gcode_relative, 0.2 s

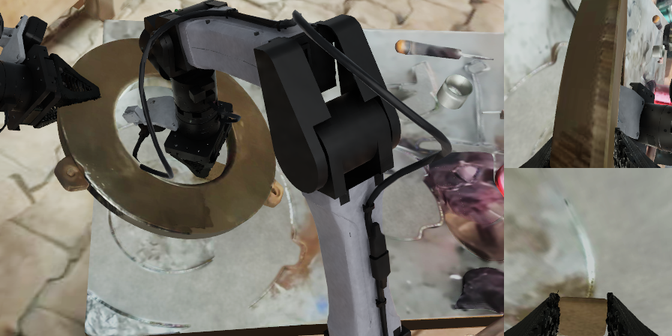R 338 -66 14, -8 -14 -99, 91 -41 -2, 32. L 377 98 116, 32 -77 -56, 1 -58 81, 31. Camera -119 2 719, 53 -16 -83, -9 -99 14

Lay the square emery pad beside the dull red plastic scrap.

T1 G91 G1 X0.3 Y0.3 Z0.0 A0.0 B0.0 C0.0 S27.6
T2 G91 G1 X0.0 Y0.0 Z0.0 A0.0 B0.0 C0.0 S0.0
